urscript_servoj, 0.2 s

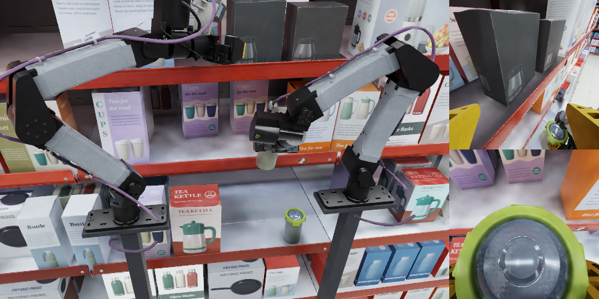R joints 85 76 42 -45 51 83, 147 -97 107, 79 5 -61, 0 -100 -9, 61. L joints -60 55 63 -18 -8 -1, 188 31 386, 61 -77 -16, -78 -62 0, 92. Camera -638 152 607, 83 -12 -54, -14 -99 1
servoj([1.4905, 1.3240, 0.7277, -0.7927, 0.8954, 1.4474]) # right
rq_move(88) # right
servoj([-1.0515, 0.9582, 1.1070, -0.3138, -0.1483, -0.0211]) # left
rq_move(2) # left

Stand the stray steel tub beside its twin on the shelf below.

servoj([1.5203, 1.4690, 0.6786, -0.6745, 0.8925, 1.5843]) # right
rq_move(200) # right
rq_move(0) # left
